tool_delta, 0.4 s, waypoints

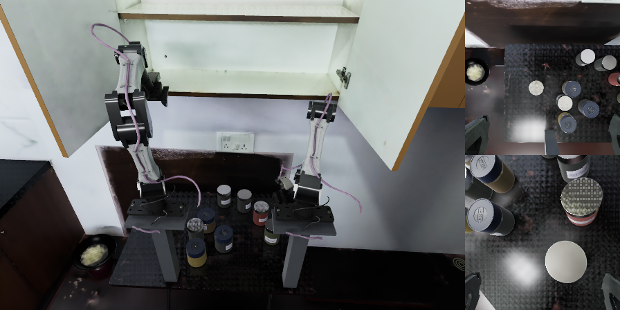R 208 864 849, -53 79 31, 77 29 57, 90. L -302 432 938, 4 87 48, 100 -2 -3, 90. Camera 1141, 0 58 81, 100 0 0

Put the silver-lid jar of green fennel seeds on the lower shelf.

R397535571496537464500
